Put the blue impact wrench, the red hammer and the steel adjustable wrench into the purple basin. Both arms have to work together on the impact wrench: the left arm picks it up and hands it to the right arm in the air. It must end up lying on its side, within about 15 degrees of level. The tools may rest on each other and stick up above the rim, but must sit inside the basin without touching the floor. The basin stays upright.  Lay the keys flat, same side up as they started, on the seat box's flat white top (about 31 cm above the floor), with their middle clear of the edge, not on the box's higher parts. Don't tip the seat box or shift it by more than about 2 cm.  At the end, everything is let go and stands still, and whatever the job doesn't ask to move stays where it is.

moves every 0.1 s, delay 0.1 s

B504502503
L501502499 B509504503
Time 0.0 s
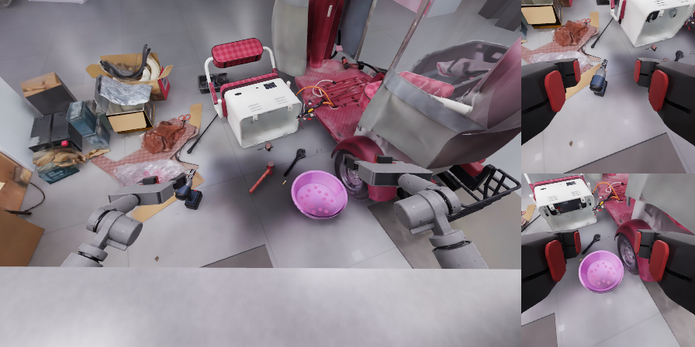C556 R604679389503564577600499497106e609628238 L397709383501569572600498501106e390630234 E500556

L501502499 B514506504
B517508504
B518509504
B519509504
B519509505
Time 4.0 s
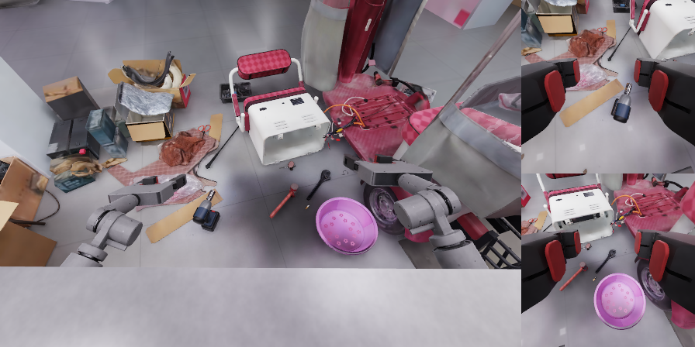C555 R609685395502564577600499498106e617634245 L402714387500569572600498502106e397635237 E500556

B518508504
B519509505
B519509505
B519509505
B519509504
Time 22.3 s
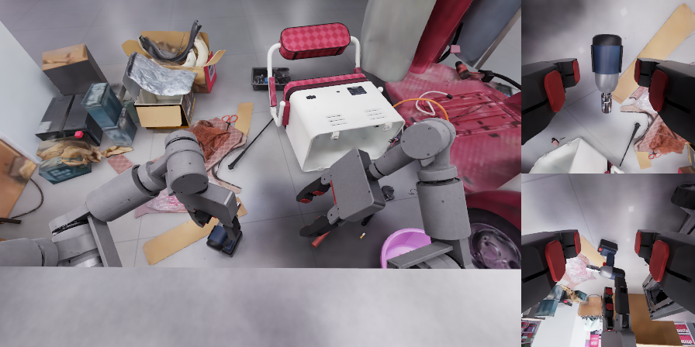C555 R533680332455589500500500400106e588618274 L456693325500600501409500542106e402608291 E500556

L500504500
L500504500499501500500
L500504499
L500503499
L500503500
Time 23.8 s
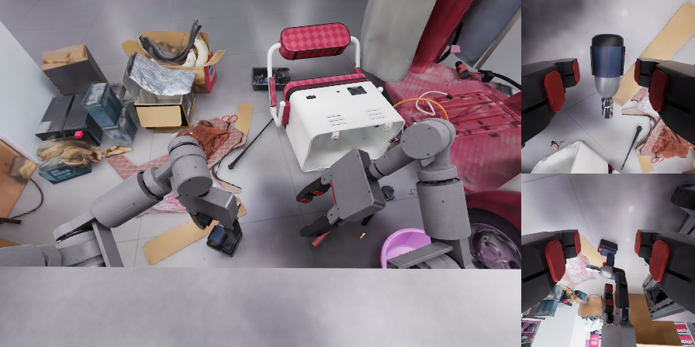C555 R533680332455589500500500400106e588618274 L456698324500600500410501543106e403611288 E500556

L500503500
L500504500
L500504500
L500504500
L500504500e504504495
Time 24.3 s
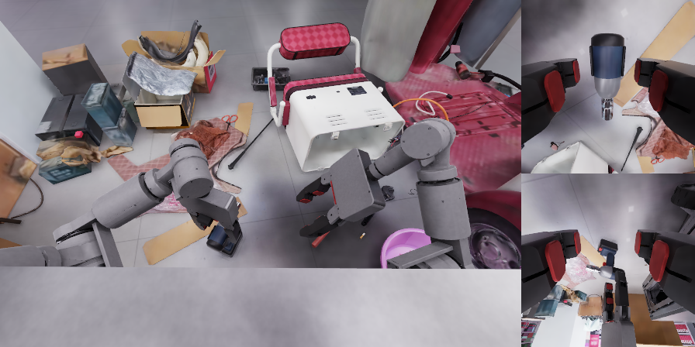C555 R533680332455589500500500400106e588618274 L456700324500600500410501543106e403611287 E500556

L500503500e504504495
L500503500
L500502500
hold
hold
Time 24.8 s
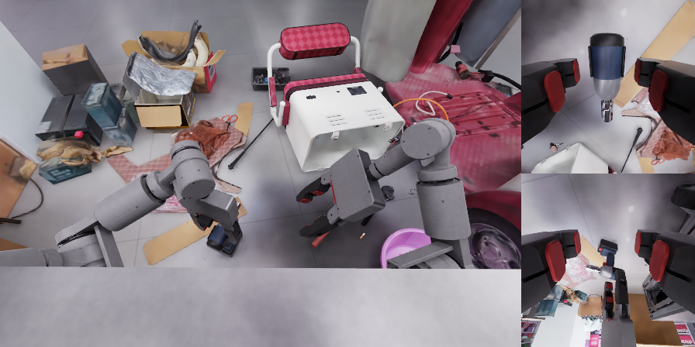C555 R533680332455589500500500400106e588618274 L456701324500600500410500543106e404612286 E500556

hold
L500508500
L500515500
L500527499
L500536500
L499536499
L500532500
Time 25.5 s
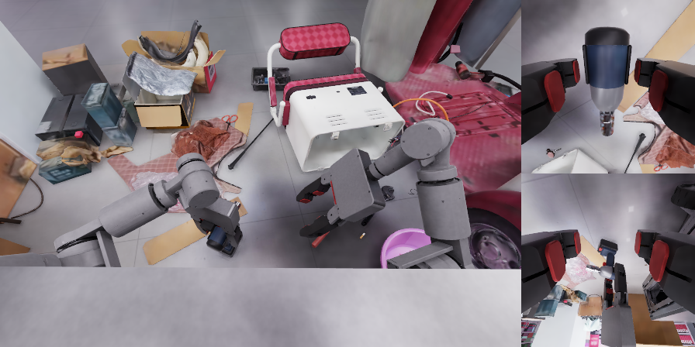C555 R533680332455589500500500400106e588618274 L456711324500600500410501543106e403614284 E500556

L500525500
L500518500
L500509500500500500460e504504494
L500503500500500500460e504503495
L499501499500500501460
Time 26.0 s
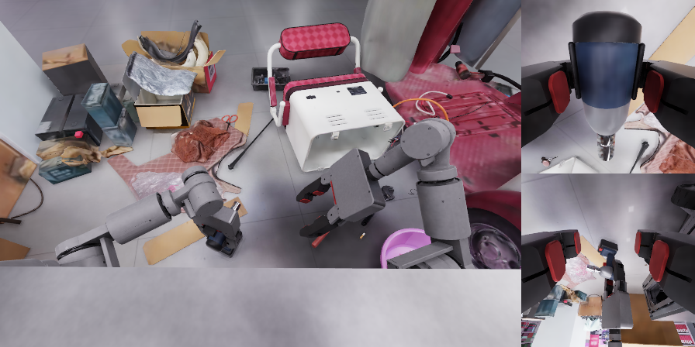C555 R533680332455589500500500400106e588618274 L455723324500600499410500543065e403616281 E500556

L500500500
L500500500500500500540 B500500500
L500501500500500500540
L501500500500500500525
L501500500500500500526
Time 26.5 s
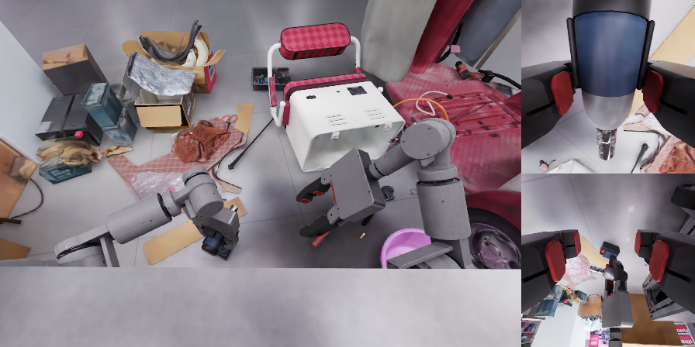C555 R533680332455589500500500400106e588618274 L455724324499600499410500543059e403616281 E500556

L501500500500500500460
L500500500500500500460
L499500500500500500483
L500500501500500500478
L500500500500500500482
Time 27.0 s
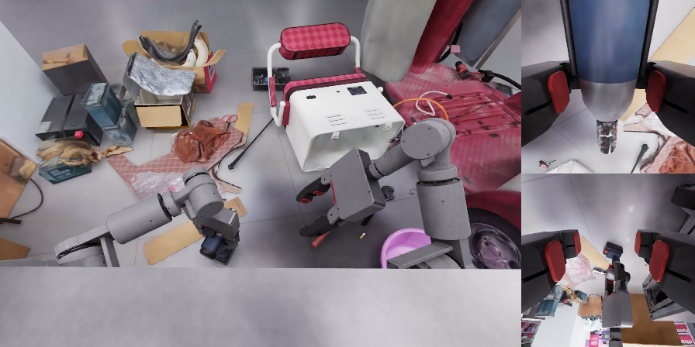C555 R533680332455589500500500400106e588618274 L455724323499600499410499543021e403616281 E500556

L501500500500500500495
L500500501500500500493
L500500500500500500493
L500500500500500500493
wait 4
L500492500
L500483500
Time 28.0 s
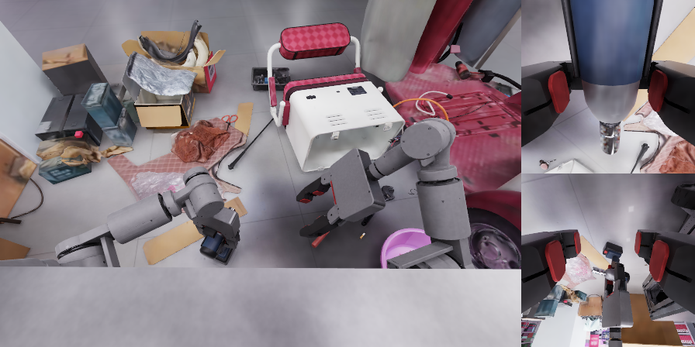C555 R533680332455589500500500400106e589618274 L455723324499600499410500543018e403616281 E500556

L502478501500490500493
Re513500502 L502477502500481500493
Re516499502 L502479502500476500493
L502481503500474500493
L503484502500474500493
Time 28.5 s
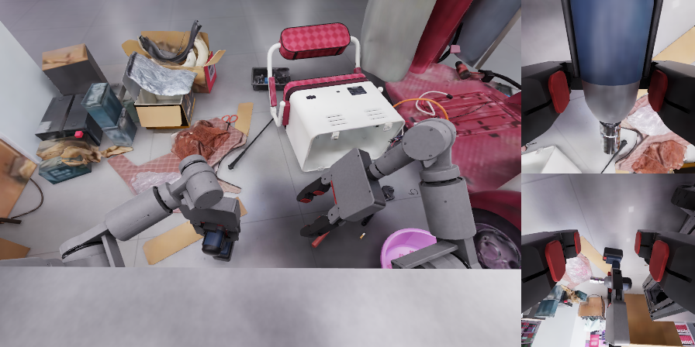C555 R534680332455590500500500400106e592618275 L456712324499600499401500516018e406615281 E500556

L503486502501474500493
Re514499502 L503487502501473500493e502497503
Re514499502 L503488502500473500493e500495507
L503489503500474500493
L503489503500474500493
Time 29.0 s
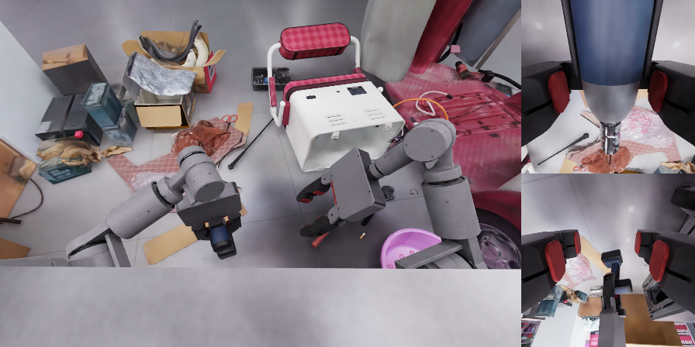C555 R533680332455590500500500400106e594618275 L458705325500600500405499468018e409614282 E500556

L503491503500474500493e503496504
L503491502500474500493e499495507
Re510499502 L503492503500474500493
Re510499502 L503492503500474500493
L504492503500473500493e502496504
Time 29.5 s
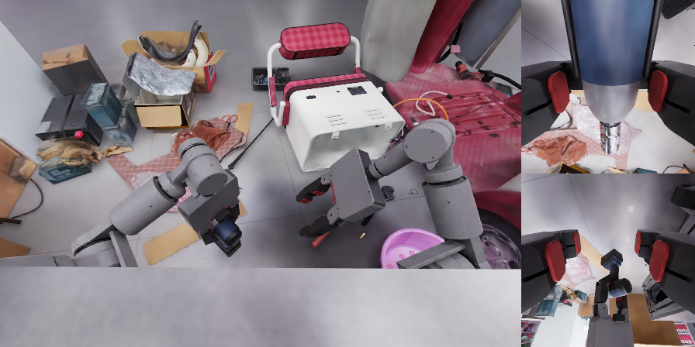C555 R533680331455589500500500400106e596618275 L459701327500600500432499427018e413613282 E500556

L504493502500473500493e498495507
L503493503500474500493
L503493503500474500493
L504494503500474500493
L503495503500474500493e498496506
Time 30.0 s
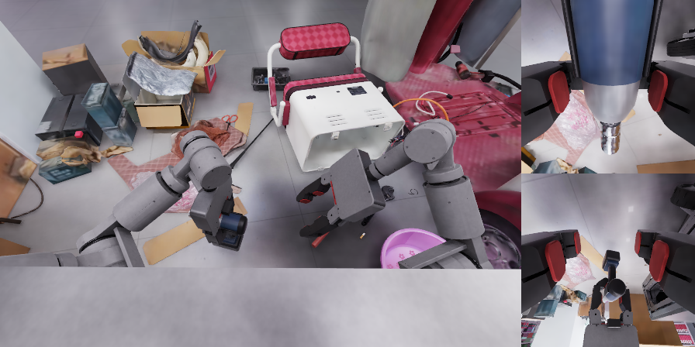C555 R533680331455589500500500400106e597618275 L461697328500600500474500403018e416611283 E500556

Re507499501 L503494503500473498493e491496509
Re507499501 L502494503500474497493
L503495503499475495493
L504496503499475494493
L503496502498475492493e482506500
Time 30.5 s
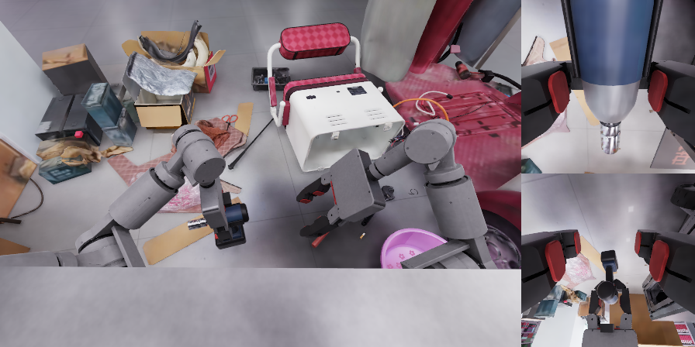C555 R533680331455590500500500400106e598617275 L463694330505600500522499403018e415611283 E500556

L503496502497475491493e475507502
L504496502496476490493
L503497503495476489493
L504497502494477488493e479510492
L504497502494477488493e475510492
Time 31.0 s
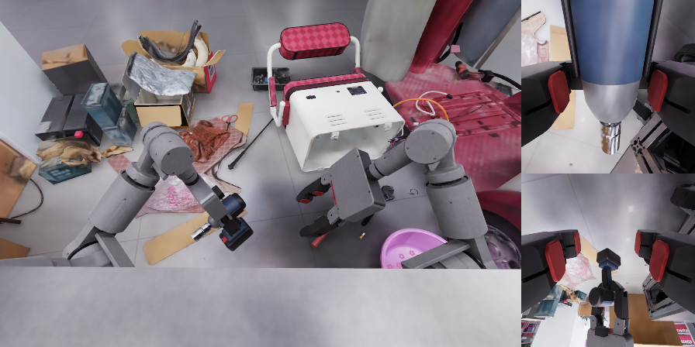C555 R533680331455589500500500400106e599617275 L464692331523597499562485423017e408616280 E500556

L503497502493478487493
L503497502492479486493
R492500500 L503498503491480486493
R484500500 L504498502490480485493e478508487
R470500501e489497504 L505497502489482484493e474507488
